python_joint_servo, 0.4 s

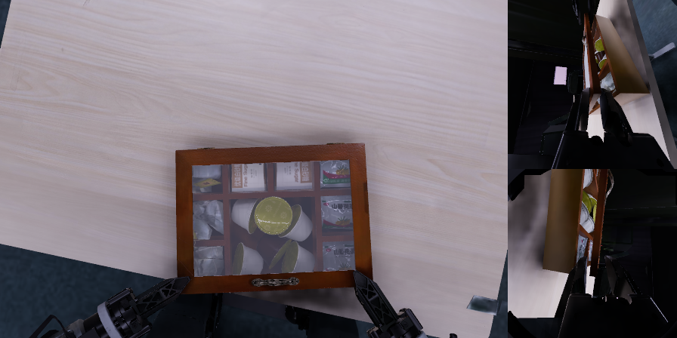R joints -6 -32 34 33 -82 -20 -47, 180 -111 78, 66 70 -25, 21 14 97, 25. L joints 13 35 -19 26 93 -28 56, 117 115 75, 69 -69 -21, -22 8 -97, 14. Camera 279 60 738, 1 0 -100, 25 -97 0
right.servo_j([-0.103, -0.561, 0.593, 0.580, -1.432, -0.343, -0.817])
right.gripper.move(0.025)
left.servo_j([0.229, 0.603, -0.340, 0.462, 1.615, -0.480, 0.970])
left.gripper.move(0.014)

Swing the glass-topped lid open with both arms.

right.servo_j([-0.094, -0.559, 0.599, 0.579, -1.434, -0.333, -0.813])
right.gripper.move(0.010)
left.gripper.move(0.007)
